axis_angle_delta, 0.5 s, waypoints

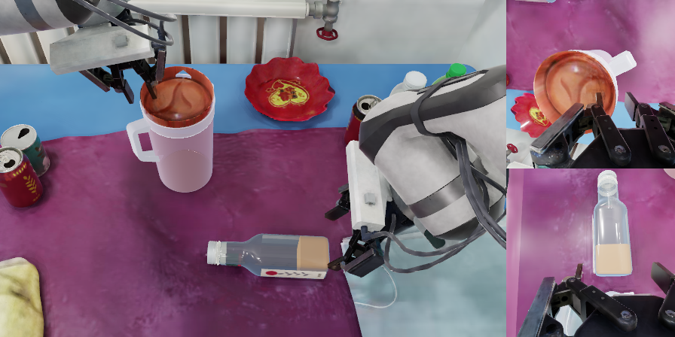R 398 -173 94, 3 53 -85, 100 -6 -1, 88. L 605 132 223, -1 -22 -98, -7 97 -22, 36. Camera 4 -3 849, 58 -5 -81, -3 -100 4

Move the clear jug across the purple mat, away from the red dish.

left position: -0.4 0.0 -0.5; rotation: -0.01 -0.89 0.46 1.0; gripper: 3.6
